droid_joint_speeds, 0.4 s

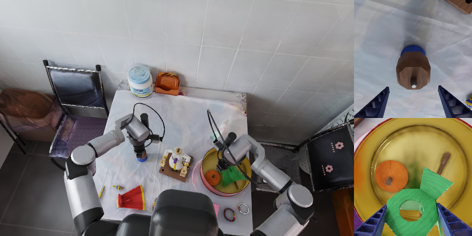R joints -67 -63 58 -97 -79 82 -81, 405 -238 145, 9 5 -99, 64 -77 2, 69. L joints -81 53 -79 -73 88 75 124, 449 224 114, 0 0 -100, -97 -26 0, 69. Camera 28 0 1264, 49 3 -87, 11 -99 2

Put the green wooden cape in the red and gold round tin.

[0.05, 0.27, 0.10, 0.33, 0.15, -0.17, -0.11, 0.73, 0.00, 0.00, 0.00, 0.00, 0.00, 0.00, 0.00, 0.32]
